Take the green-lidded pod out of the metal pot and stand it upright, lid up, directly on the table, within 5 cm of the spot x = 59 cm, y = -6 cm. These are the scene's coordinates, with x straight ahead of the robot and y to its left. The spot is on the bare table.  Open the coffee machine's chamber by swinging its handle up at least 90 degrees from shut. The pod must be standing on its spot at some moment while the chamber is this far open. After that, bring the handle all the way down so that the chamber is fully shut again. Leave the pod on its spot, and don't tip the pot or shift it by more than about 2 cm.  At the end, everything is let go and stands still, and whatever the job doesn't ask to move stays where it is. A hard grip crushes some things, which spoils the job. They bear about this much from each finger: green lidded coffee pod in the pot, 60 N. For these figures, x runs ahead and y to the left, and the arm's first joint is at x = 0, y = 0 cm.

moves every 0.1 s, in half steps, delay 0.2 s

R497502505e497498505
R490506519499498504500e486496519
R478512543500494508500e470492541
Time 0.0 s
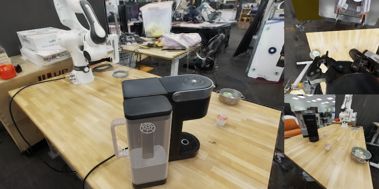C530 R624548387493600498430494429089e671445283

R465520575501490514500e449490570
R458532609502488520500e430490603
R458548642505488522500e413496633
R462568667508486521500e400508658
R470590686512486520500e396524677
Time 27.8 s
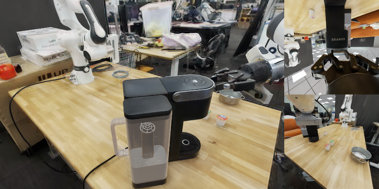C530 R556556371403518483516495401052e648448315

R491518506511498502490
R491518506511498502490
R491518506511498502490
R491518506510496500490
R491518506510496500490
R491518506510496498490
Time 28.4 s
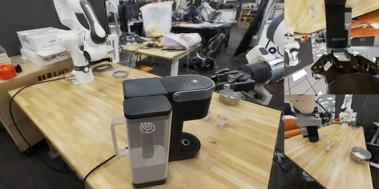C530 R556556371403516483516496401052e648448316

R491518506510498498490
R491518506510498498490
R491512506510498498522
R491504508510498498522
R508500511510498498522
R523494513510498498514
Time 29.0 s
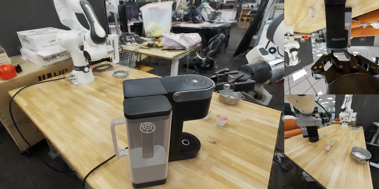C530 R557556371403516483516496401056e648448316

R557468521511498485500
R585442525515498472500
R583422525514498470500
R568408521514500470500
R539422510512502479500
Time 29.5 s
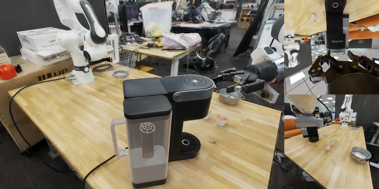C530 R565557372404523482518496402075e650447314

R517448503509502486500
R504470499506502491500
R500484500505502493500
R497488505505502495500
R495486507505500495500
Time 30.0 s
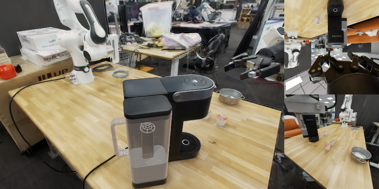C530 R572548374407532482518498402075e655444301

R493484506505500497500
R493484504
R492488502
R494496501
R496500501
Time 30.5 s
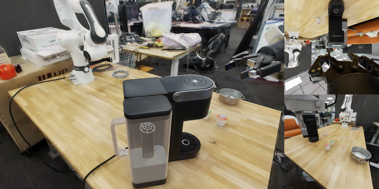C530 R572546374407534484517500401075e656444299

R498504502
R498506502
R498504502
R498504502
R498504502
R498504502
R498504502
R498502502
hold
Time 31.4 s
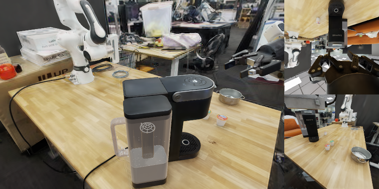C530 R572546374407534484517500402075e656444298

R499498504
hold
hold
hold
hold
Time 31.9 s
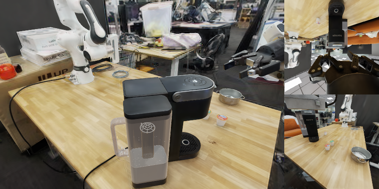C530 R572546374407534484517500402075e656444298

hold
hold
hold
hold
hold
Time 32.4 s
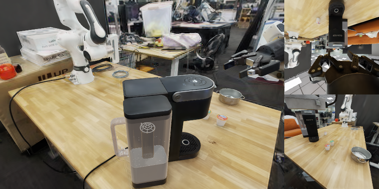C530 R572546375407534484517500402075e656444298

hold
hold
hold
hold
hold
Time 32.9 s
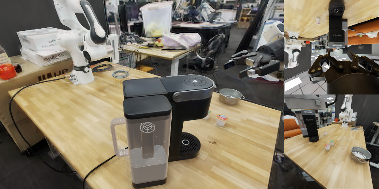C530 R572546375407534484517500402075e656444298

hold
